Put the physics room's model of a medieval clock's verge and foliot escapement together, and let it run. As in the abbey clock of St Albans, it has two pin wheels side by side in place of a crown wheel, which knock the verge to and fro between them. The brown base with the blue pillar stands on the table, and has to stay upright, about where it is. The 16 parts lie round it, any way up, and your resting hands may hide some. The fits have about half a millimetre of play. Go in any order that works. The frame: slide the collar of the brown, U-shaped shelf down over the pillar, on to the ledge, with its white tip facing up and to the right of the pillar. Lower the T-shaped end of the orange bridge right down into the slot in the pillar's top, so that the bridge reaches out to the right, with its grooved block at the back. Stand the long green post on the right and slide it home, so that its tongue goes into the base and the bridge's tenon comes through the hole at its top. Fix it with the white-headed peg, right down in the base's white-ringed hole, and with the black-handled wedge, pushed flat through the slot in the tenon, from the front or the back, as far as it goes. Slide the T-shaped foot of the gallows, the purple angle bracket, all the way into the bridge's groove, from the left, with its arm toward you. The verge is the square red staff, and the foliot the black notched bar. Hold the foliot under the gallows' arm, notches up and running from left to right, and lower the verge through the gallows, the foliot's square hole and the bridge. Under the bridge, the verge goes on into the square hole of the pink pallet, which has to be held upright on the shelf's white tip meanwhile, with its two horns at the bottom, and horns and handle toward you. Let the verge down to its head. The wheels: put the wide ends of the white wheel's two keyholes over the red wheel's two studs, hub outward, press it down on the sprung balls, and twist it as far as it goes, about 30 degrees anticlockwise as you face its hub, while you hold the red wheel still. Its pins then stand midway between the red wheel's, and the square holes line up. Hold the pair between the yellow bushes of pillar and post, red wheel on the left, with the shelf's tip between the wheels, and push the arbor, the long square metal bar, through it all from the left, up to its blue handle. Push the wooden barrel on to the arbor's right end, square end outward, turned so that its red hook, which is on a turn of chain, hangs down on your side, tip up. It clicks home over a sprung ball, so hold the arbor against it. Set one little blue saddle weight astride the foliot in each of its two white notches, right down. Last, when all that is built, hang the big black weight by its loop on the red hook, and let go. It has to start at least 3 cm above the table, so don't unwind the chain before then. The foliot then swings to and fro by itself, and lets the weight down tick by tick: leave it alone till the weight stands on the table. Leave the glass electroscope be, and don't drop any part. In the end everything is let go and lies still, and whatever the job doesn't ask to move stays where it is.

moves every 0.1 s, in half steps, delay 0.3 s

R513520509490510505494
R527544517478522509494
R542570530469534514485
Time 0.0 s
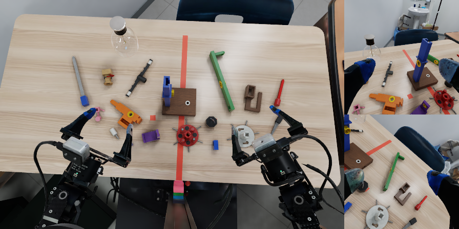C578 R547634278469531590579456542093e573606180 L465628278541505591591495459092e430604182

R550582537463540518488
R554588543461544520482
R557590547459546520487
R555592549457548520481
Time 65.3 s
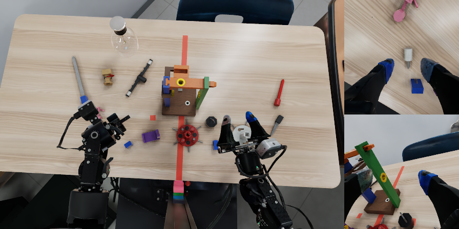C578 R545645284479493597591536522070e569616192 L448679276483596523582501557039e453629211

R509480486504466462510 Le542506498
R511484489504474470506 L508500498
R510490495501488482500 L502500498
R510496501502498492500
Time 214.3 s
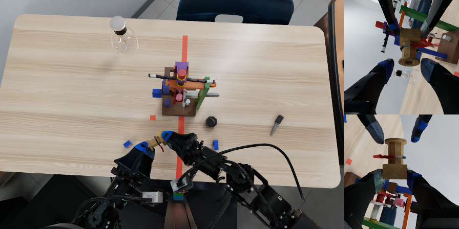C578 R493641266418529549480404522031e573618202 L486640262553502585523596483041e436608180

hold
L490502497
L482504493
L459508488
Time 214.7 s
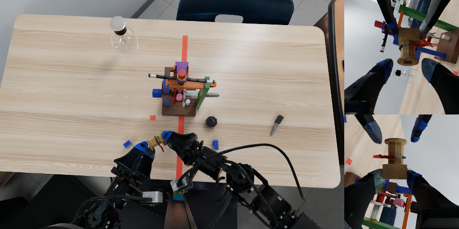C578 R493641266418529549480404522031e573618202 L486641262553503585523596482042e436608180

L443514483e487478491
R526504505500502500490e520484503 L452526510498508508500e492502508
R551506509500506500490e534472498 L466534542499512512500
R587518518502510498490 L490538587503520516500
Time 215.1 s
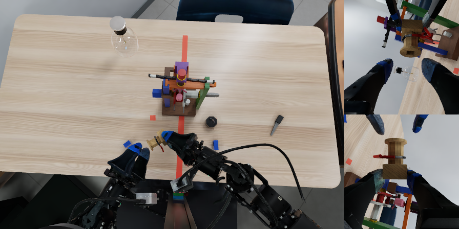C578 R493641266418529549480404522031e574617202 L482641261553501585525595483042e435607180

R609522524502514498490 L506540616503526520500
R628534531500516496490 L517534629505528520495
R632536537500520498490 L517530633509526520495
R626538544500522498490 L518522613509520516500
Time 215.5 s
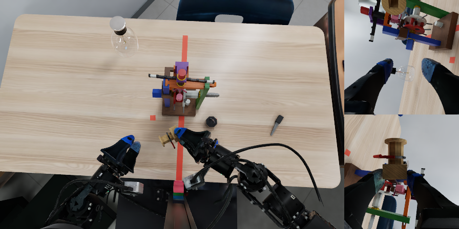C578 R503640269419525554484404521031e579613202 L477650269561510578514596477042e433611188

R616536544500522498490 L519512597507514510500
R592528539500520498490 L532506568504508504500
R572520536502516500490 L535502554
R556516531502512500490 L526498529
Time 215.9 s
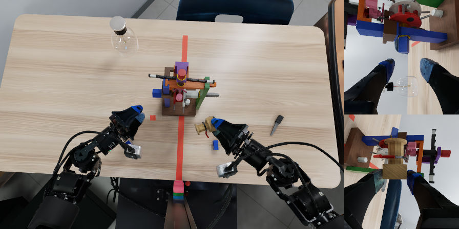C578 R527646277427524564489403523031e584607201 L480658290572517567498597477037e434621208

R552516531502514500490 L511496513
R560518541504518502490 L502498504
R571524550504522504490
R564534567502528504490
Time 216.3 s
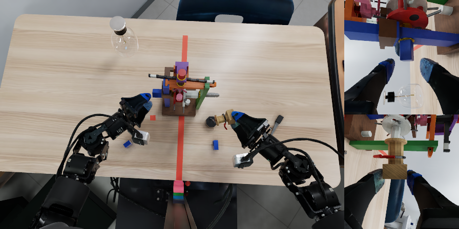C578 R540651283434524571491403524031e583608203 L485658298573517566497598479037e438624217

R548540578502532504490
R507528566504524504490
R478518547504516502490
R461506524502506502490
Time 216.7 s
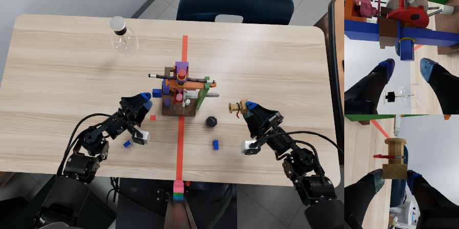C578 R552657293445522581497403524031e579613207 L485658298573517566497598479037e438624217

R460502508
R476500501
R486500499
R496502498
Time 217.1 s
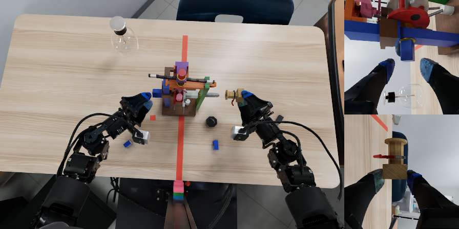C578 R549661301455520587501403523031e573619212 L485658298573517566497598479037e438624217

R498502498
R498502498
R498502496
hold
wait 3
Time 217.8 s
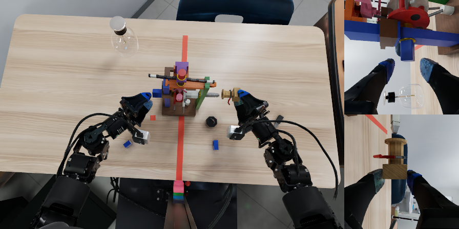C578 R547660301454519587501403522031e573619212 L485658298573517566497598479037e438624217

L508502508510500499500
L515502513518500501500
L517500513516500499500
L513498513508500500500
L511500513
L511500511502500500500
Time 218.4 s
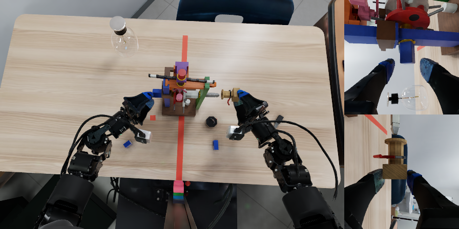C578 R547660301454519586501403522031e573619212 L487659299573513567496599486037e440625219

L511500511
L509500510
L506498508
L504498504502500500463
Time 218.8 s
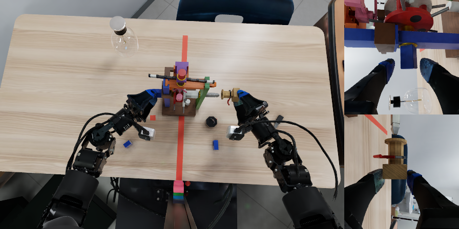C578 R547660301454519586501403522031e573619212 L489659302573511567496599488037e442626221

L502500502502500500463
L500496502502500498475
L500494502502500498475
L498496502502498498476
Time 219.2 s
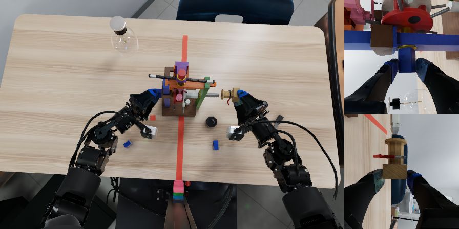C578 R547660301454519586501403522031e573619212 L490660303573512567495599488025e443626222

L498496502
L500496500
hold
hold
R502500500494500500490
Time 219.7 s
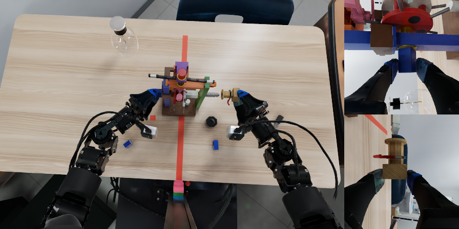C578 R547660301454519586501403522031e573619212 L490660303573511567495599488025e443626222

R504500500486500501490
R504498502484500501490
R504496502486500501490
R502496502486500501490
R502494504486500501490
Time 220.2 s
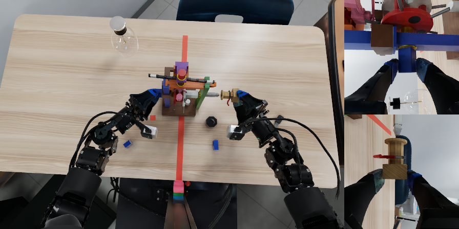C578 R547661301453525585501404529031e574618212 L490660303573511567496599489025e443626222

R502494504486498501490
R502494504486498501490
R502492506486500501490
R502492506486500503490
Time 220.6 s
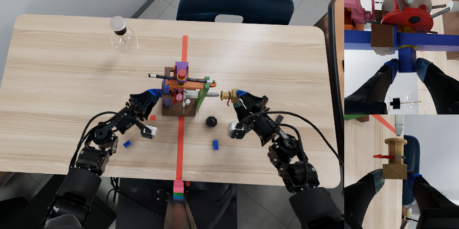C578 R546662300452536580501409542031e576616212 L490660303573511567496599489025e443626222

R502492504486500503490
R502492506486500501490
R500492506
R502490508
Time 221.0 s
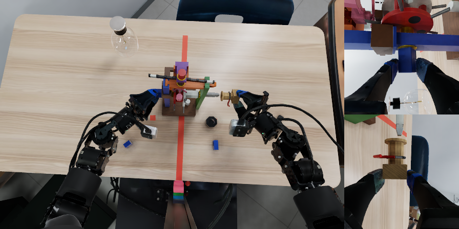C578 R547662300452545575502415553031e577615213 L490660303573511567496599489025e443626222

R502494506
R502494506
R502494504
R502496504
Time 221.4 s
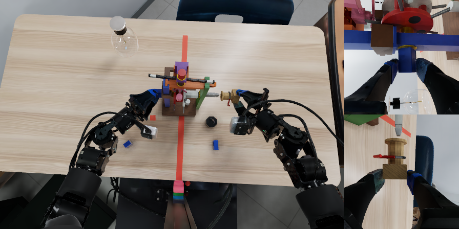C578 R546662300452548573502417555031e578614213 L490660303573511567496599489025e443626222

R502496504
hold
hold
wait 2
R496500500
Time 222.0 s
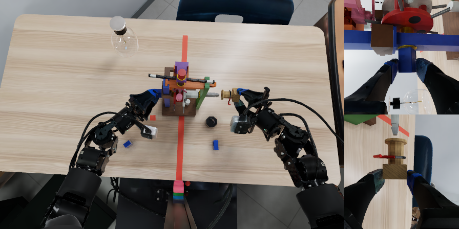C578 R547661301452547574502416555031e578614213 L490660303573511567496599489025e443626222

R494500500502498500490
R490500499
R490500499
R488502499
R484504497
R480502497
R480502499
R486502499
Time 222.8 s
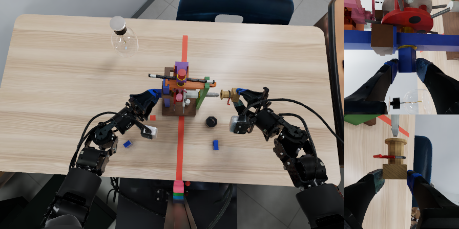C578 R546661301452547574502416555031e578614214 L490660303573511567496599489025e443626222

R490502497
R494502496
R494502498
R496502498
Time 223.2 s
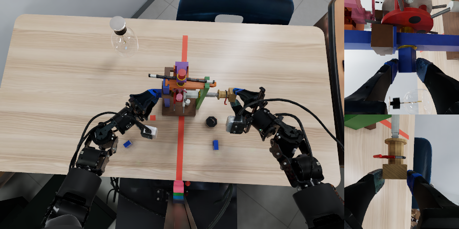C578 R544661301451547574502416554031e577615214 L490660303573511568496599489025e443626222

R496502498
R496502498
hold
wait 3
R496500500
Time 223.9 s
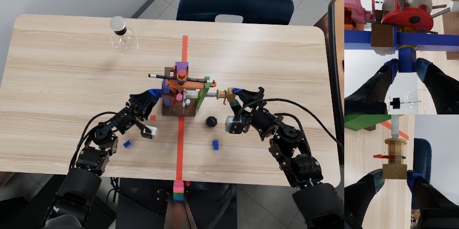C578 R543661301451546574502416554031e577615214 L490660303573511568496599489025e444626222

R492500500
R488500501
R484502499
R480502499
R478502497
R488502499
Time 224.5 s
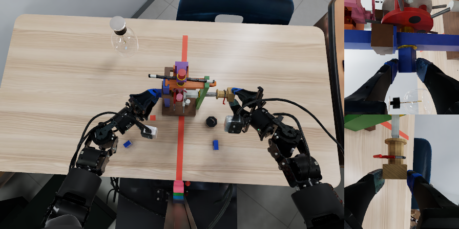C578 R543661301452547574502416554031e577615214 L490660303573511568496599489025e444626222

R496502498
hold
hold
R492500500
